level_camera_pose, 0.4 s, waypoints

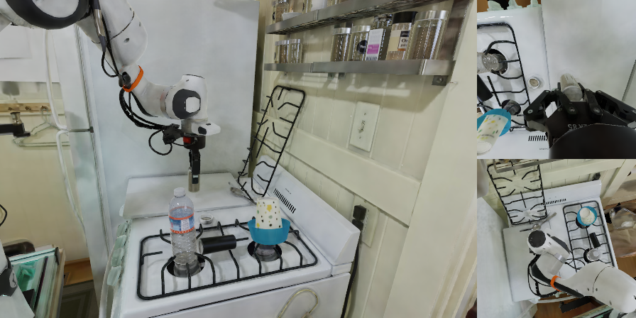R -137 378 848, 0 100 -2, -23 2 97, 44. Camera 505, 2 33 94, 100 -5 0
R466595462500600498477502597044

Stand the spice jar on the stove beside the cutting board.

R451595432500600499475501597004
